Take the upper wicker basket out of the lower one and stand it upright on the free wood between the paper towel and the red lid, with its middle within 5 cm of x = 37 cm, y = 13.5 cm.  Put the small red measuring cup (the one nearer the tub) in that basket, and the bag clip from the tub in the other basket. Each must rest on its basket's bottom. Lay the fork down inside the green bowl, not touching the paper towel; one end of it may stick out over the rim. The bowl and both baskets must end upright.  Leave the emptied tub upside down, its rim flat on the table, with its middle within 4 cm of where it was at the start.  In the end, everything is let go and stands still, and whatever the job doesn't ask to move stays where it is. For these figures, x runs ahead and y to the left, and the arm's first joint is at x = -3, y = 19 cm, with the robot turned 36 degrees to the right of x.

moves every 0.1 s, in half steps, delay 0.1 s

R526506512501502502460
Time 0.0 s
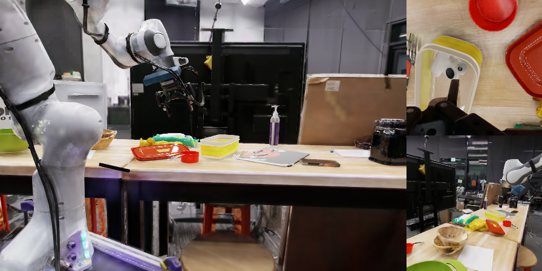C508 R479514502531594516407526527088e404434386

R551512523500502504460
R577516535501504506460
R595516546501502506467
R602516553501502509476
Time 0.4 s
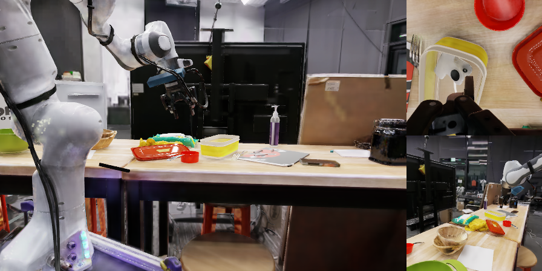C508 R484516503530594515407524529061e407434390

R604516557501502509485
R603514559501500509495
R603514559502500508500
R603512559502500508500
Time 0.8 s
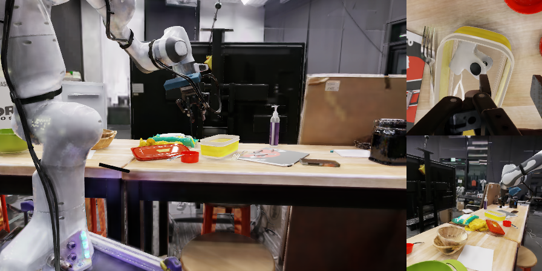C508 R497519508526595514407521531041e414433401

R603512559502500508500
R605512558502500508500
R605514558502500508500
R604514557501502509500
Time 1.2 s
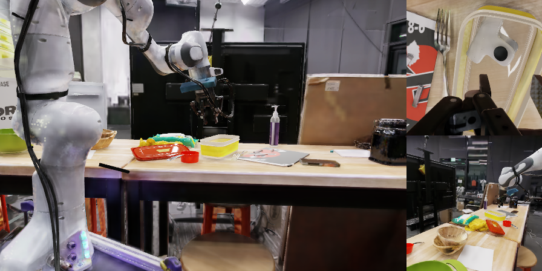C508 R510522514523596515407517533041e422434413

R603514555501502509500
R602514553499500510500
R599514553499500510500
R599514553499500510500
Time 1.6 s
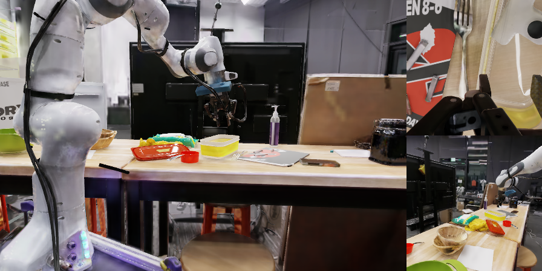C508 R524525520520597515408514535041e431438424

R599514553500500512500
R599514553500500512500
R599514553500500512500
R592524548499500510500
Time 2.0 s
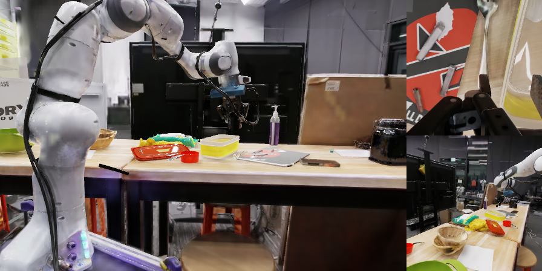C508 R536528526517597515408510538041e440445434

R582532547502500511500
R563546539502498511500
R547552532502498511500
R533546527501498509500
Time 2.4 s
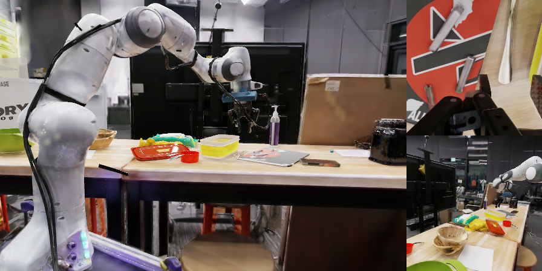C508 R547534530514598514408507540041e448453442

R522538522502498508500
R513528518502496508500
R511520514504496507500
R509514511503496505500
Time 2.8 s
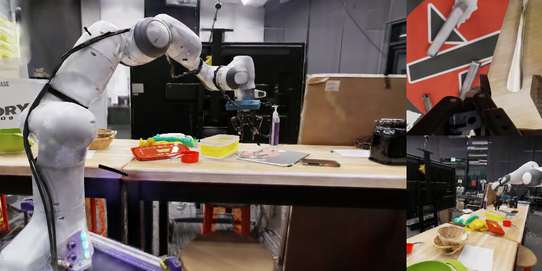C508 R550542532511598513409505540041e452458445

R509512511503498505500
R507512512503498505500
R507512512505498504500
R507512512505498504500
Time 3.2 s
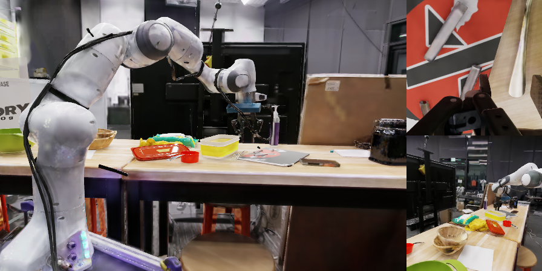C508 R550545532510599513409504540041e453460446

R509508511505498504500
R509502511505498504500
R509496511505496501500
R509494511505496501500
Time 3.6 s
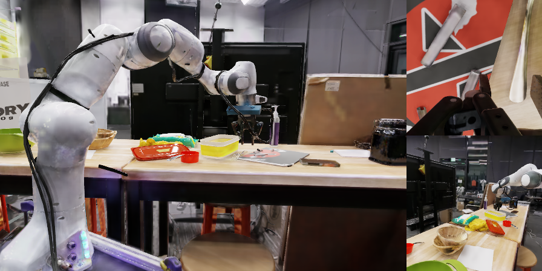C508 R550547532509599513409503541041e454461447

R507494512505496501500
R507494512505496501500
R508494509
R506498506
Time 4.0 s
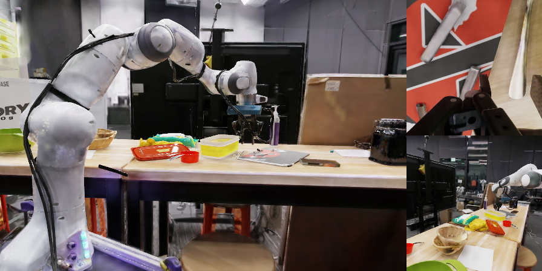C508 R551546533509599514408502540041e454461447

R504500502
hold
hold
hold
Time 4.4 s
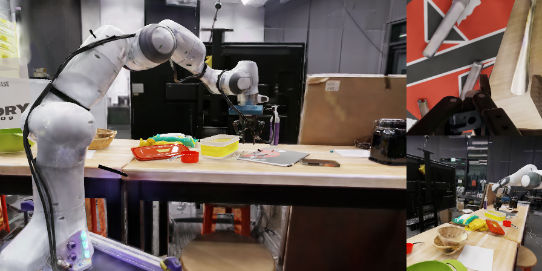C508 R552546534509598516408502539041e455462447

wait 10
R488498503
R477498509
R467496515
R459496517500498500500
R454496516
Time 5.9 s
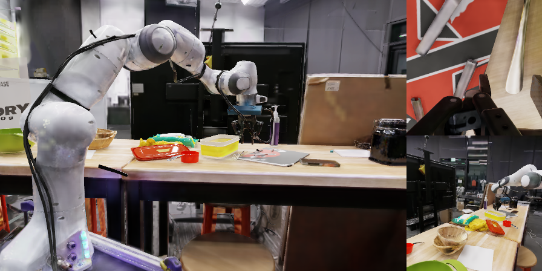C508 R549546536508598516407502538041e454462447

R453496512
R451496508
R452496505
R452496505499504498500
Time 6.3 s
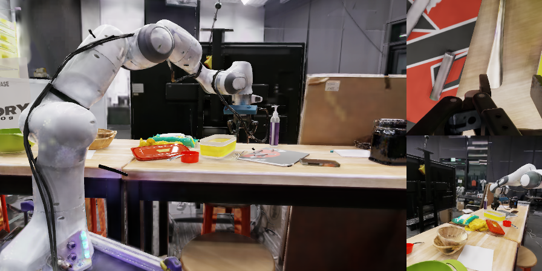C508 R545546539507598516407501536041e453461448

R454496504
R463496501
R473498498
R484500493
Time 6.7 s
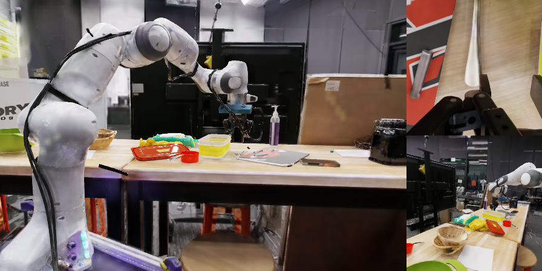C508 R540545541506599516406500535041e451460448

R491500493
R509500499500504496500
R524500509500504496500
R537498515500504496500
R547500521
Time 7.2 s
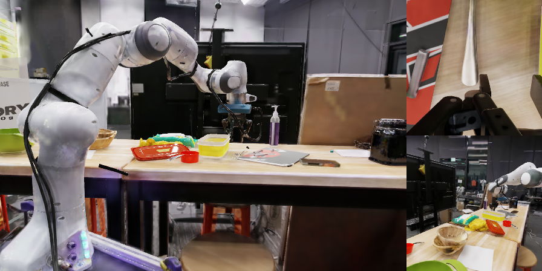C508 R540545542506599516406500535041e451460448

R549504520
R538506517
R534508517
R529506518
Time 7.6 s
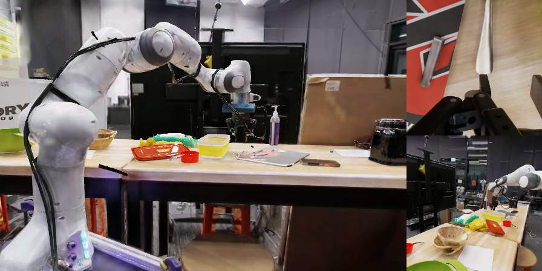C508 R545545543507598516407501536041e454464450

R528504516
R528502516
R528502516
R528504516
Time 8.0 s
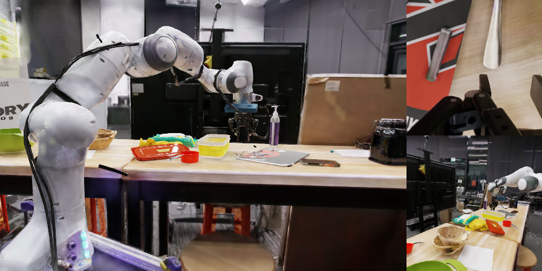C508 R547544545507598516407501536041e456467452

R523504514
R518504510
R512504509
R509504507
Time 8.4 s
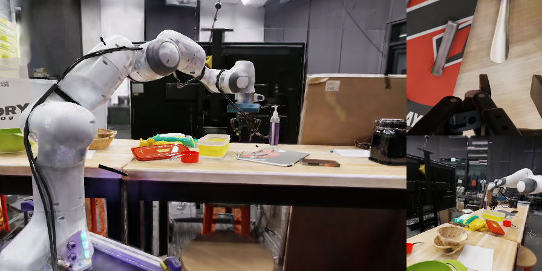C508 R550544546507598516407501536041e458470453

R508504505
R508504505
R507504503
R505502501
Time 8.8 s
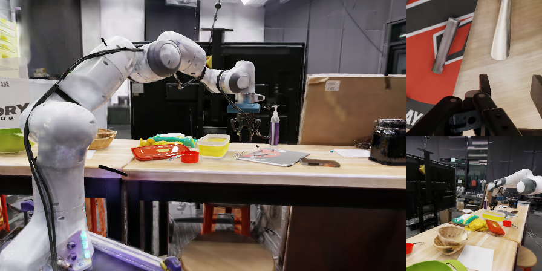C508 R550545547507598516407501536041e458471453

hold
hold
hold
hold
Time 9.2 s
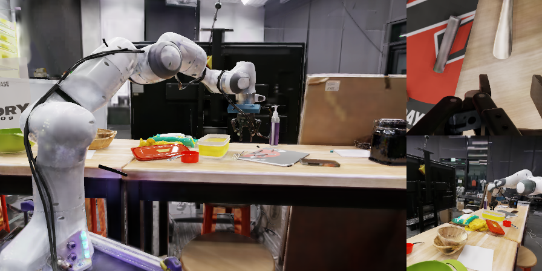C508 R551545547508598516407501537041e459472453

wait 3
R498506497
R496510493
R495514491
R496518489500502500500
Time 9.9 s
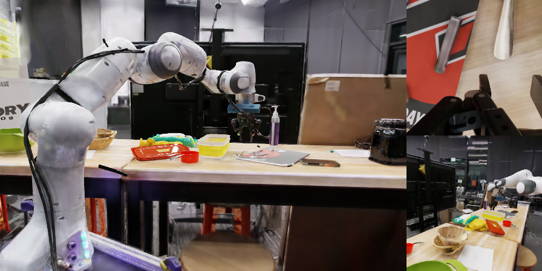C508 R551545547508598515407502537041e459472453

R495520487
R495518487
R496518489
R496518489
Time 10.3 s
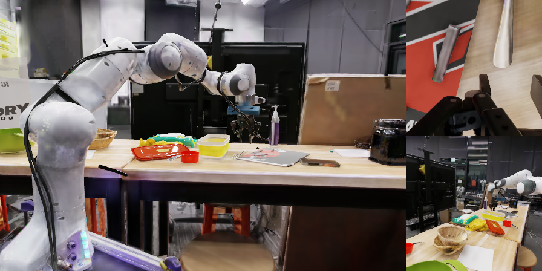C508 R550548546507599514407501537041e459472453

R497516490
R497516490
R497516490
R495514491
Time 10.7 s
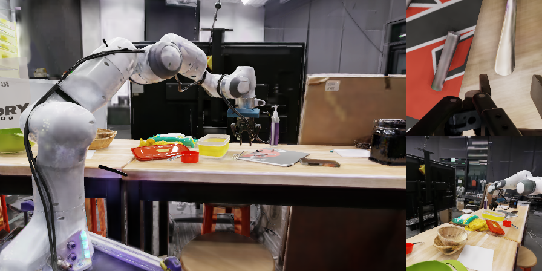C508 R550550545507599514407501538041e459472453

R495514491502502496500
R495516491
R494514494
R494514494
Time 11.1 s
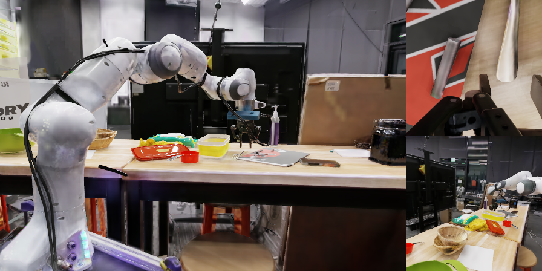C508 R550553544507599514408501538041e459472453

R495516496
R495516496
R495518496
R496520498
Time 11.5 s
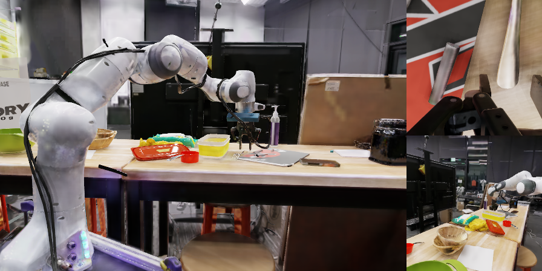C508 R550555544507599514408501539041e459472453

R496516498
R497516499
R499518498
R499520498
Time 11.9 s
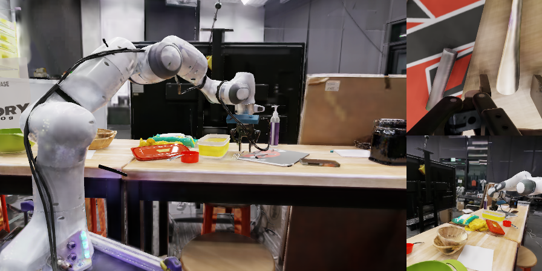C508 R549557544507599514408501539041e459472453

R500522500
R500524500
R499528498
R499534498
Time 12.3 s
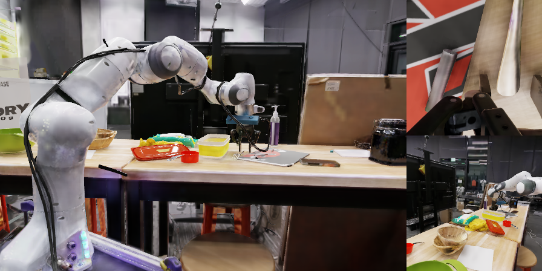C508 R550557544507599514408501539041e459472453

R499538498
R500500500500500500500
hold
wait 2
R500502500500500500460
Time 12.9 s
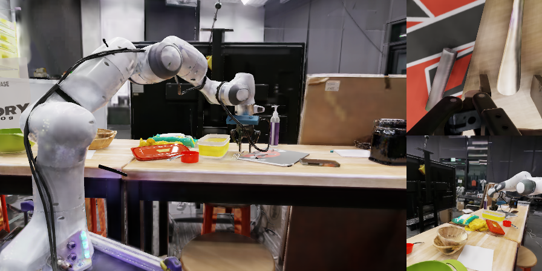C508 R550557544507599514408501539041e459472453

R500502500500500500460
R500504500500500500462
R499504498500500500471
R499506498500500500480
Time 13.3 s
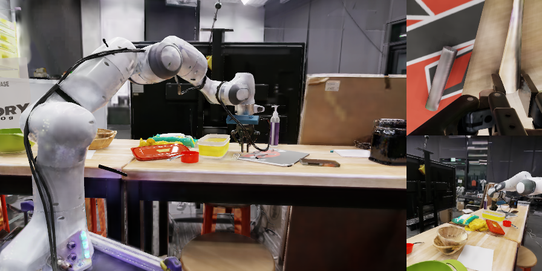C508 R550557544507599514408501539020e459472453

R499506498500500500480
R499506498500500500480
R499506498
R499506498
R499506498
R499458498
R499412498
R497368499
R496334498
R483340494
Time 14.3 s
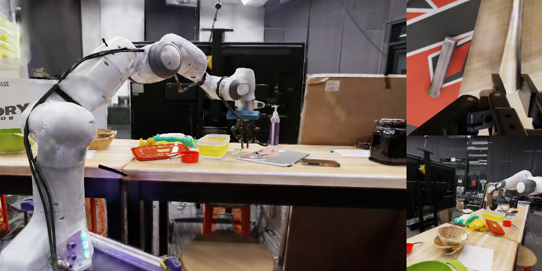C508 R549549545507599514408501538020e458471453

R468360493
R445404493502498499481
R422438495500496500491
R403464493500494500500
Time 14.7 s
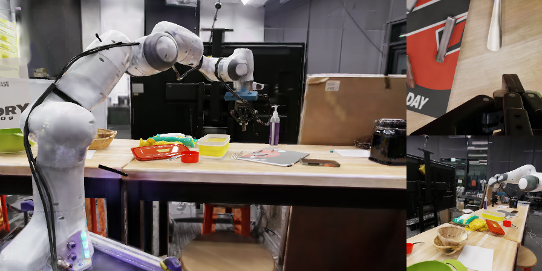C508 R545531545507599516407500538000e455465450

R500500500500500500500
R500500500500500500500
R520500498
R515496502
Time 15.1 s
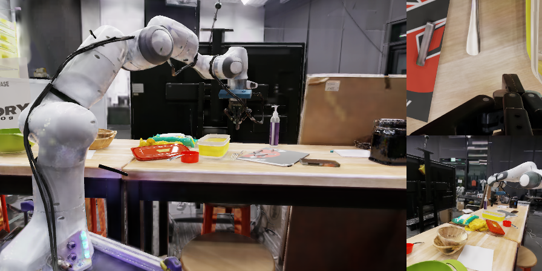C508 R540531545505599514407500537000e453462449

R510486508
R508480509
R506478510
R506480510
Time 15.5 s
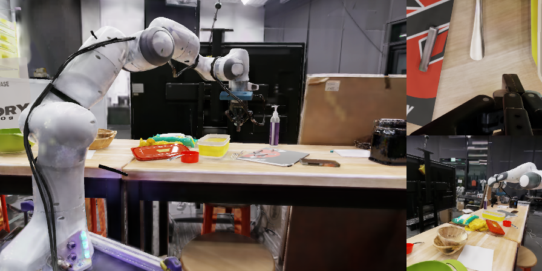C508 R541532544505599514407500537000e453463449

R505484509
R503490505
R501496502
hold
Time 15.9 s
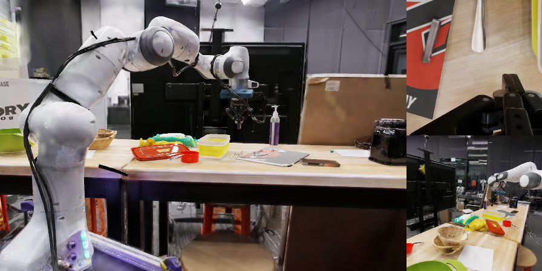C508 R542530545506599515407500537000e453463449

hold
hold
hold
hold
hold
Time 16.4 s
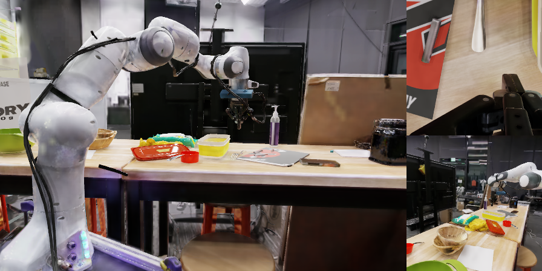C508 R542530545506599515407500537000e453463449

hold
R500512484494500501536
R499526471486502504536
R499538456480504505532
R501544451478504506523
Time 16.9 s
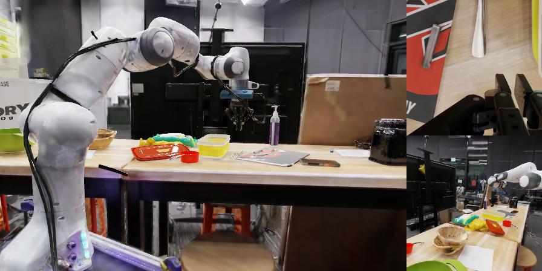C508 R541532544505599512407500537017e454463450

R503544454479506503515
R502544461482506501506
R499542475487506501500
R493542485491506501500
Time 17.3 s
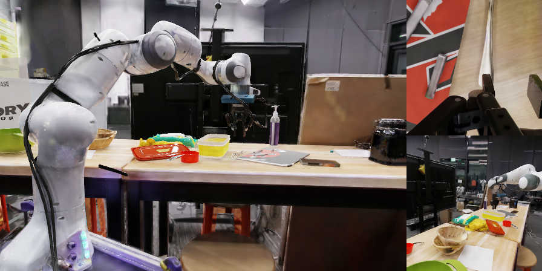C508 R542539538502600503407501537036e455465451

R483532491495506499500
R474522495495506499500
R467512499496506498500
R462504502498506497500
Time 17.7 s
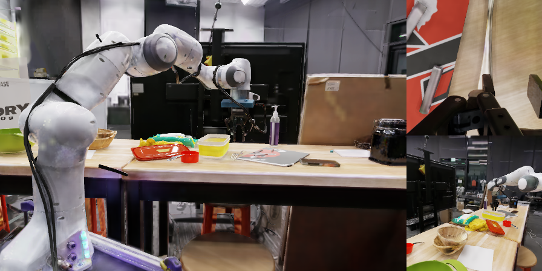C508 R540544537501600501407500537036e455466452

R469500500500506496500
R475496494500506496500
R486494488500506496500
R492494486500506496500
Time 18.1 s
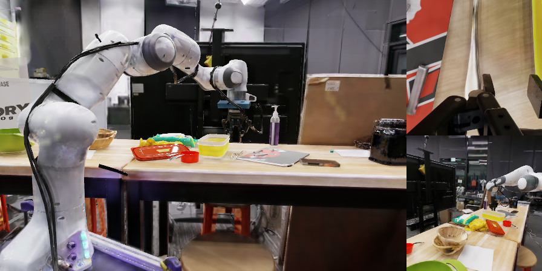C508 R537545539501600500407501538036e454466452

R508496481500504496500
R518496480500504496500
R527496479500504496500
R530498480
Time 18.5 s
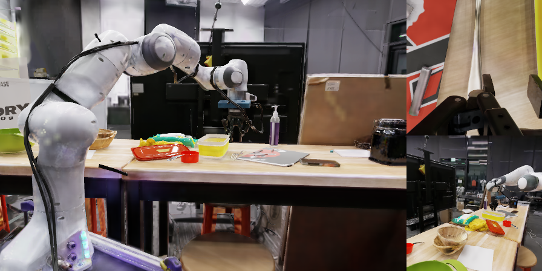C508 R538545538501600500408501538036e454466452

R528498485
R527498491
R526498494
R526500496
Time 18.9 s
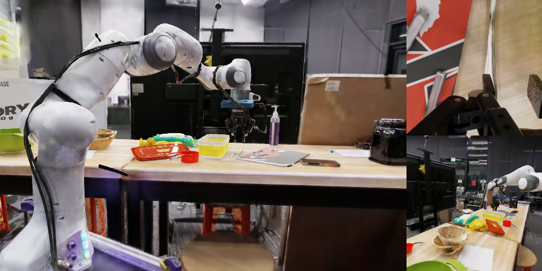C508 R541544536501600500408501540036e455466451

R527500495
R520502495
R514500496
R507500496
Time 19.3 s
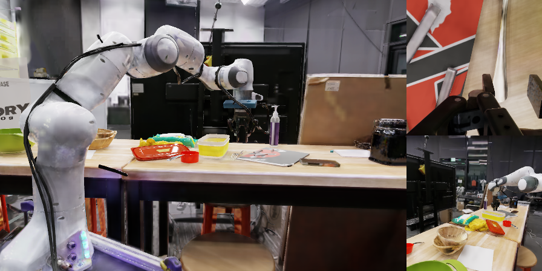C508 R545544535502600501408502540036e457467451

R504498495
R502498496
R501498495
R501500495
